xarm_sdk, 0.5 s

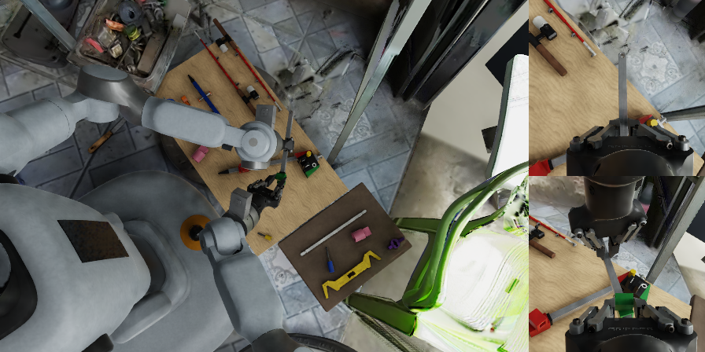R 463 -9 258, 75 23 -62, 46 -85 24, 24. L 534 61 249, 38 4 -92, 69 -68 26, 12. Camera 279 -181 1424, 13 17 -98, 81 -58 0
right.set_servo_cartesian([462.9, -8.8, 258.5, 158.7, -48.0, 44.5])
right.set_gripper_position(203)
left.set_servo_cartesian([534.5, 60.6, 249.3, 164.5, -16.7, 50.0])
left.set_gripper_position(99)

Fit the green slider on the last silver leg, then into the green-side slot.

right.set_servo_cartesian([465.3, -7.4, 259.8, 158.7, -48.0, 44.5])
right.set_gripper_position(301)
left.set_servo_cartesian([533.3, 57.0, 249.7, 164.4, -16.1, 49.6])
left.set_gripper_position(0)
